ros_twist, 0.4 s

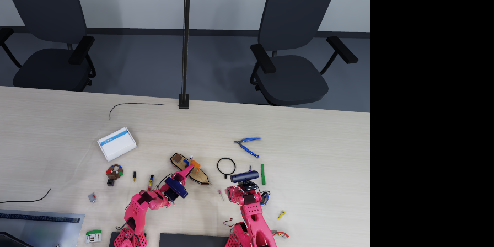R 158 -146 95, 46 11 -88, 23 -97 0, 18. L 232 -6 100, 77 -63 0, 0 0 -100, 14. Camera -105 24 878, 57 0 -82, 4 -100 3

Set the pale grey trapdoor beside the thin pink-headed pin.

right_twist: {linear: {x: 0.000, y: 0.000, z: 0.000}, angular: {x: 0.00, y: 0.00, z: 0.00}}
right_gripper: {position: 0.018}
left_twist: {linear: {x: 0.031, y: 0.122, z: 0.020}, angular: {x: -0.12, y: 0.29, z: 0.36}}
left_gripper: {position: 0.013}
